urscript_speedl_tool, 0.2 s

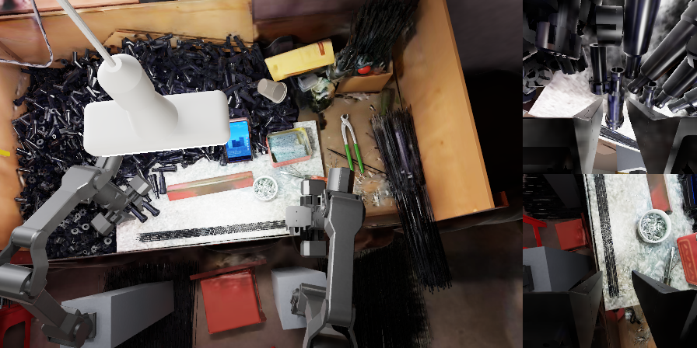R 106 876 97, -32 94 7, 2 -6 100, 34. L -371 992 128, 27 94 -23, 65 0 76, 27. Camera 1006, 0 97 24, 100 0 0

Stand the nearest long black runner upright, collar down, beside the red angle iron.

speedl(in_tool([0.001, -0.001, -0.001, 0.00, 0.00, 0.00]), a=5) # right
rq_move(149) # right
speedl(in_tool([-0.003, -0.001, -0.001, -0.02, 0.01, 0.04]), a=5) # left
rq_move(189) # left
